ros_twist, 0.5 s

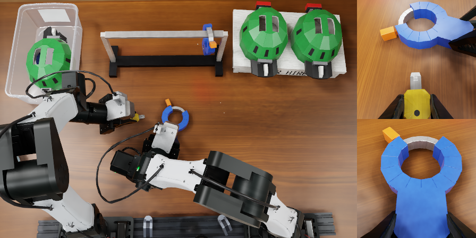R 260 55 17, 73 -26 -63, -34 -94 0, 42. L 313 162 51, 11 -77 -63, -99 -11 -5, 25. Camera 30 32 894, 31 -1 -95, -2 -100 0

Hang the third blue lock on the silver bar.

right_twist: {linear: {x: -0.020, y: -0.020, z: 0.111}, angular: {x: 0.43, y: 0.06, z: 0.05}}
right_gripper: {position: 0.000}
left_twist: {linear: {x: -0.043, y: -0.034, z: 0.053}, angular: {x: -0.06, y: 0.09, z: 0.11}}
left_gripper: {position: 0.000}
